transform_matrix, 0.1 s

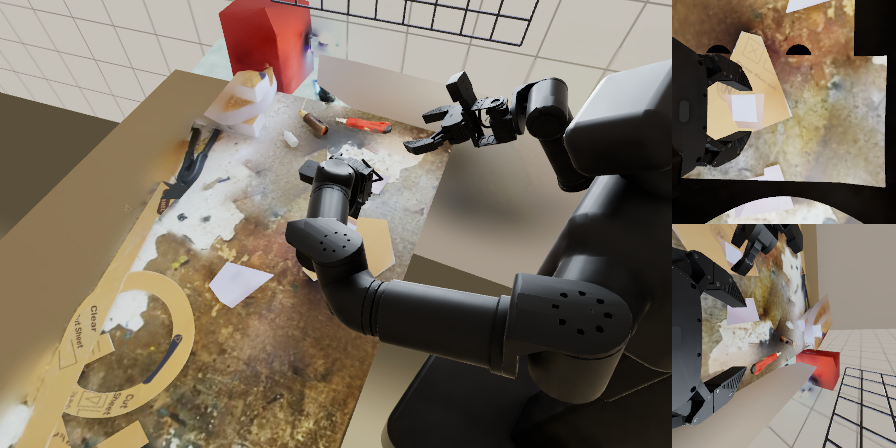R 477 -243 155, 79 9 -60, 13 -99 2, 108. L 485 18 9, 0 1 -100, 12 -99 -1, 82. Camera 106 524 942, 36 -44 -82, -78 -63 0
right matrix: 0.594 0.129 0.794 0.477 0.094 -0.991 0.091 -0.243 0.799 0.021 -0.601 0.155; gripper: 0.108
left matrix: 0.993 0.119 0.002 0.485 0.119 -0.993 0.005 0.018 0.003 -0.005 -1.000 0.009; gripper: 0.082

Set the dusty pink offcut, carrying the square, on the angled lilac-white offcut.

left matrix: 0.993 0.119 0.002 0.485 0.119 -0.993 0.006 0.018 0.003 -0.005 -1.000 0.003
